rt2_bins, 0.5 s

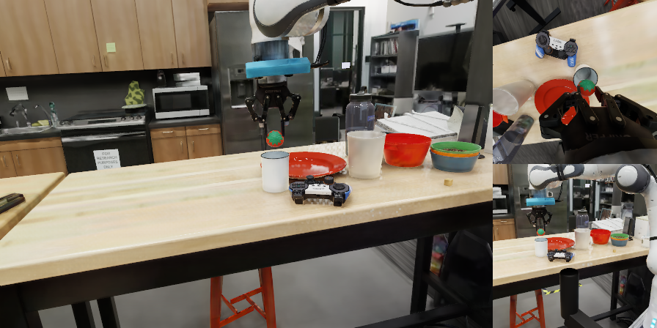R 645 118 152, 1 -3 -100, 59 81 -2, 39. Camera 29 623 305, 80 -54 -28, -57 -82 -6

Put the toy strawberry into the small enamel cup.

0 128 128 128 127 128 127 255
